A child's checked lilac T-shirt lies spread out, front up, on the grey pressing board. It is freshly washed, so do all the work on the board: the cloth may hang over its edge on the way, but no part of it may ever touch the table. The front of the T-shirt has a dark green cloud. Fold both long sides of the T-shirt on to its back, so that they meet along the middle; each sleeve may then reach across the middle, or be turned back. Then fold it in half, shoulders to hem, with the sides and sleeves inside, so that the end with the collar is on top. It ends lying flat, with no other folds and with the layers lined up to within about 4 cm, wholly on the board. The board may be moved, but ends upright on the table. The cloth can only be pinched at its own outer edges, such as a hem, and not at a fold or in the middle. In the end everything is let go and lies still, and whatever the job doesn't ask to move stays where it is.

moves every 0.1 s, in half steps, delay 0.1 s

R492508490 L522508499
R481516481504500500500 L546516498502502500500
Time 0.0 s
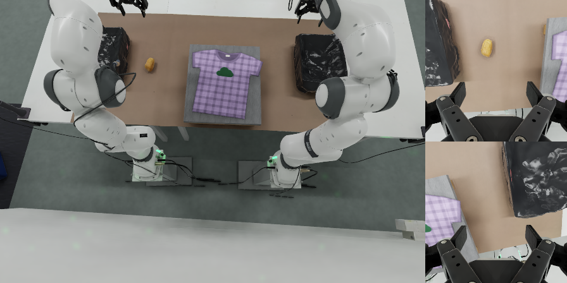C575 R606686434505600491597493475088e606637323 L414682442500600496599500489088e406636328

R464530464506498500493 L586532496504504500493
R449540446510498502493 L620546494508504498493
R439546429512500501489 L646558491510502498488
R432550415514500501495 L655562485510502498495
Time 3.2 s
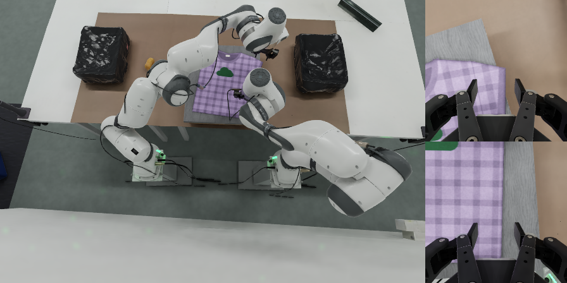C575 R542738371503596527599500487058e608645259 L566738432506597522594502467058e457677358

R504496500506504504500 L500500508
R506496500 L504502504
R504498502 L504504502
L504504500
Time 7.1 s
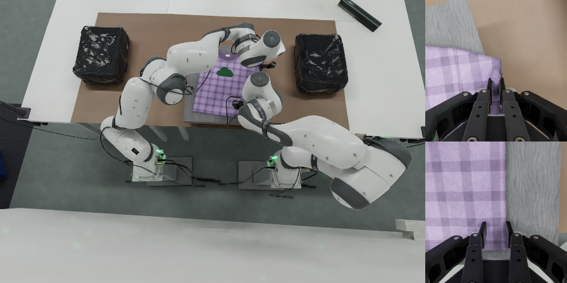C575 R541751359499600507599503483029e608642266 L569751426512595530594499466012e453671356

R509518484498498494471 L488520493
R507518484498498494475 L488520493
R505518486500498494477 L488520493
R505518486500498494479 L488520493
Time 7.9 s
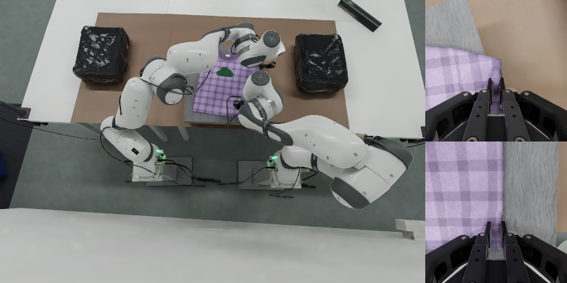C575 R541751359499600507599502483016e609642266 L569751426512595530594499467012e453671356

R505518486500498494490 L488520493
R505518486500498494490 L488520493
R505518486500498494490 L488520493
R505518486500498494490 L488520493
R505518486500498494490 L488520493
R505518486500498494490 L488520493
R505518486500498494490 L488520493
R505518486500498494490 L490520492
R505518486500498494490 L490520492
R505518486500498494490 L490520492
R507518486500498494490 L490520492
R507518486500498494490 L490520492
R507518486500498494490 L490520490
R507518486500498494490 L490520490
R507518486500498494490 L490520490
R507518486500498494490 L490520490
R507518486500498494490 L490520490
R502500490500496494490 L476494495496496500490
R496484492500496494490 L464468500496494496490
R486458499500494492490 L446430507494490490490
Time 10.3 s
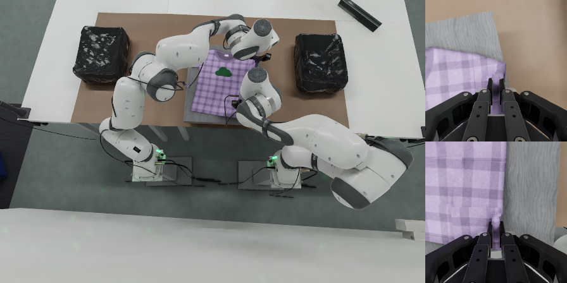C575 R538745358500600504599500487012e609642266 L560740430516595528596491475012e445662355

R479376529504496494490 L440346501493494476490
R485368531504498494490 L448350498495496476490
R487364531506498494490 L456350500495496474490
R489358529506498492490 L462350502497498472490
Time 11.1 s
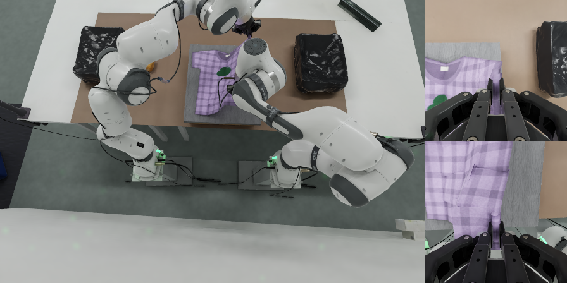C575 R531712361501600505600499492012e608641267 L544699436536590526593466489012e427645343

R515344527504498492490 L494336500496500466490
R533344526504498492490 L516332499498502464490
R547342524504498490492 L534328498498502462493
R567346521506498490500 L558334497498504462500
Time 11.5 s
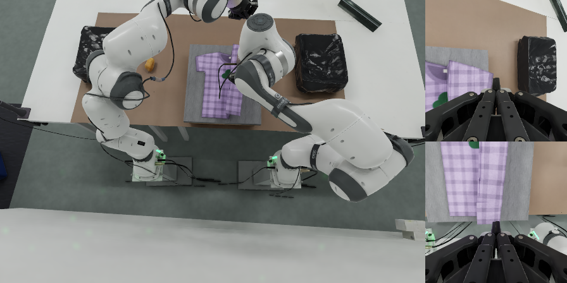C575 R532692362502600504600498494001e608640270 L541678438548583528588452495000e423642339

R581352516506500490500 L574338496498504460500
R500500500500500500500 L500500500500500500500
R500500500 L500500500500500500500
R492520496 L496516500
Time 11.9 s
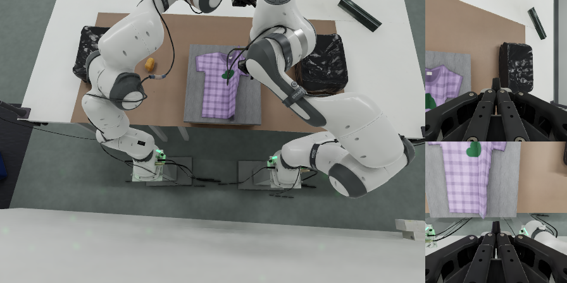C575 R538679364503600503600497496001e608639272 L544666438555578529583444496001e423642338

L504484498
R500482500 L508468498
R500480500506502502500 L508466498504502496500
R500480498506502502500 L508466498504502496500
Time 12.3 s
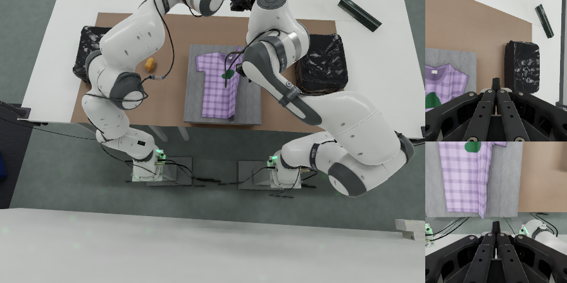C575 R537682364504600501600496497001e607639272 L543670438553580529584445497001e423642338

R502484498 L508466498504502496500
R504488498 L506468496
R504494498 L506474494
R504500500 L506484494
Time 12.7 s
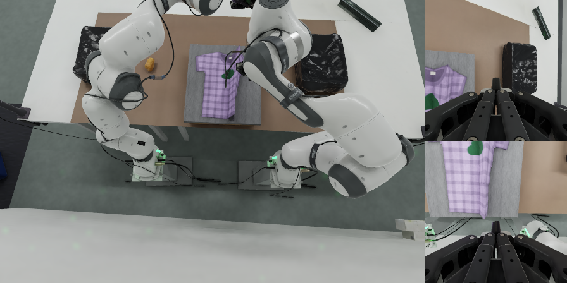C575 R537680363503600504600497497001e608639271 L543667439554579530583444496001e423642338

R504504502 L504496494
R504506502 L502502496
R502506500 L500506498
R500506498 L500506498
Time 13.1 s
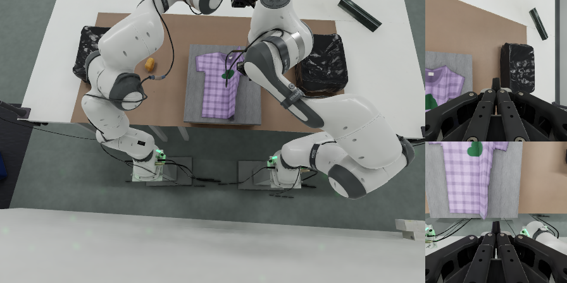C575 R537679364503600504600497496001e608639271 L543665438555578530582444495001e423642338

R500506498 L500506498
R500504498 L502504500
hold
hold
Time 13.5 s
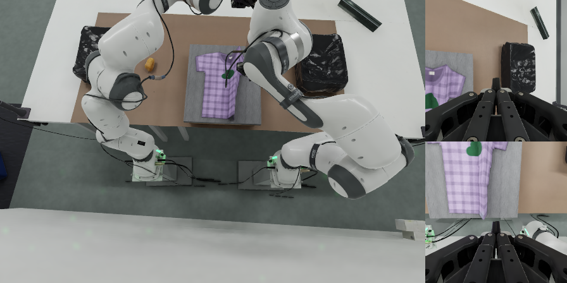C575 R537680363503600504600497496001e607639271 L543666438554578530583444496001e423642338

hold
hold
R500500500500500500514 L487494517498502498514
R500500500500500500509 L473490531496502498509
R500500500500500500526 L447478557494504496527
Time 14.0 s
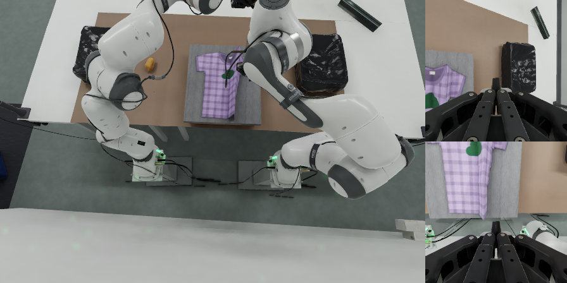C575 R537680363503600504600497496008e607639271 L543666438554579530583444496007e422642338

R500500500500500500514 L426470580492506496515
R500500500500500500532 L416466592490506494533
R500500500500500500519 L418466594490506492520
R500500500500500500522 L442472577492506492522
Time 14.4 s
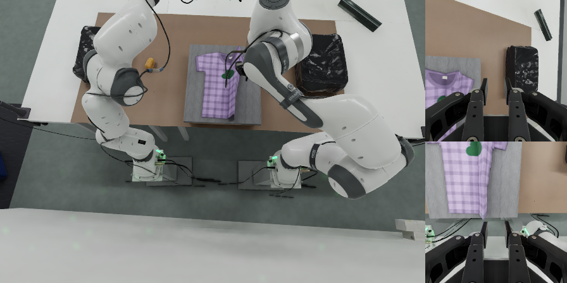C575 R537680363503600504600497496035e607639271 L531662448554580526583445497034e421643342

R500500500500500500509 L461478560492506492510
R500500500500500500506 L486484535494504494507
L499488518496504494500
L504492508498504494500
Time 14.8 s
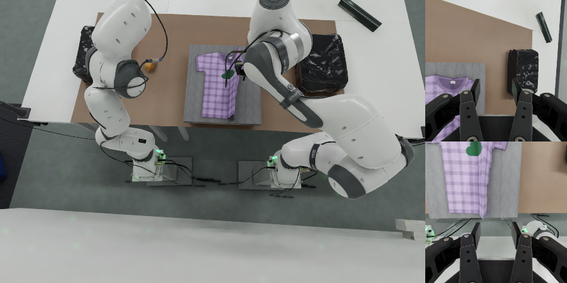C575 R537680363503600504600497496050e607639271 L523659457556580523582443498050e420646349

L506494502
L506494500
L506494500
L504496502
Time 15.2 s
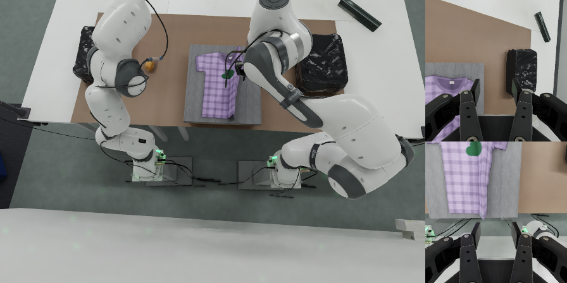C575 R537680363503600504600497496050e607639271 L523659457557579522582442498050e421647350

L504498502
hold
hold
hold
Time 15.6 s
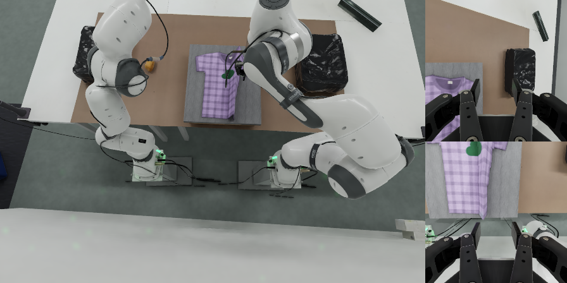C575 R537680363503600504600497496050e607639271 L524658457558579521581441497050e421647350

hold
hold
hold
hold
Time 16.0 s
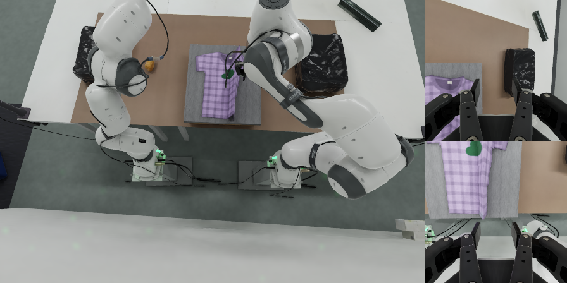C575 R537680363503600504600497496050e607639271 L524658457558579521581441497050e421647350

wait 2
R499506512 L485514485502500504500
R497512522498498500500 L471526469504498506500
R496524546496496502500 L445552441506498508500
R493532568496496504500 L418572418511494512500
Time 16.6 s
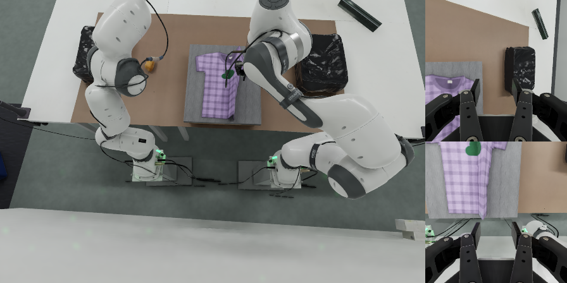C575 R538681364503600504600497495050e607639271 L524660456559579520581441496050e420646348

R490540587496494506500 L393592395513492517500
R491546597494490506500 L372604382515488521500
R491546601494488506500 L360610375517486521500
R493546598494488506500 L352612377519484519500
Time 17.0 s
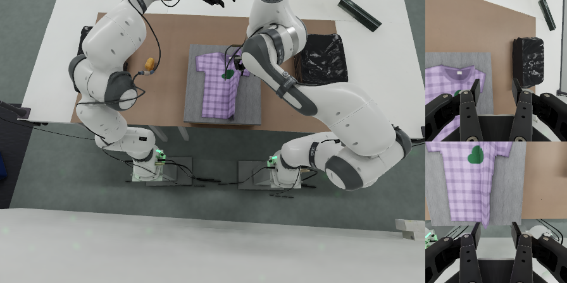C575 R537686374501600502600500495050e605637277 L516670443556580520583444492050e415639331

R491544599494488506504 L350612379519484519500
R487542599496488506500 L350608381519484519500
R475542601498488506505 L360606381519486517505
R465546604498486506500 L372602378519488517505
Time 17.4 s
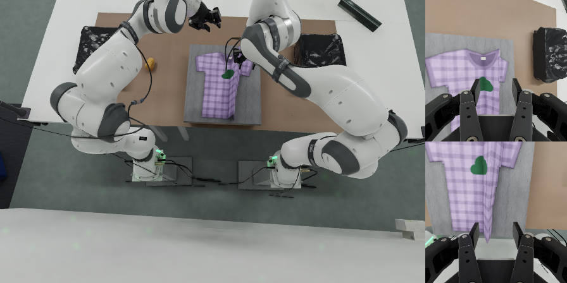C575 R536694387497600499600503497054e603635287 L501686427548584525588453491050e413636305

R449554607500486504500 L390602371519490517506
R435560609502486502500 L404602366517490519500
R415570612506486500500 L423602363515490521500
R397576611508484498500 L437600363515490523500
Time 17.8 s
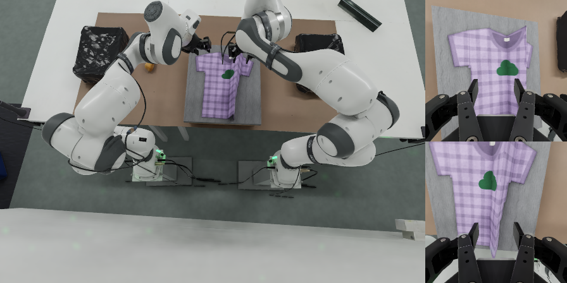C575 R530702400493600499600507499056e599634300 L489702408538588528592463490056e410640283

R379582606510486496500 L458596368515490523500
R367584602510488496500 L470592375513488523500
R357584599512490495500 L478586383513488523500
R348584595512492497500 L485582389511488523500
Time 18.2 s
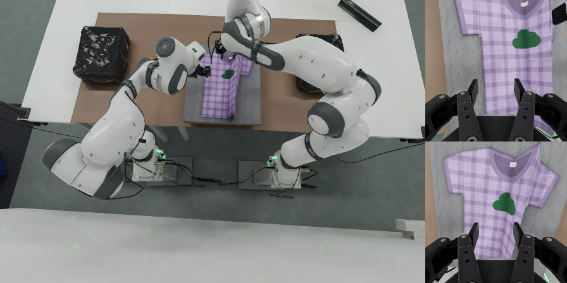C575 R513715415494600505600506505056e593637319 L488720385525592529597478488056e408648266

R354580589512492497500 L485574399511488521500
R360578583510492498500 L484568407509488522500
R385564570508494498500 L481548431509488518500
R405550557508494498500 L478532451509490514500
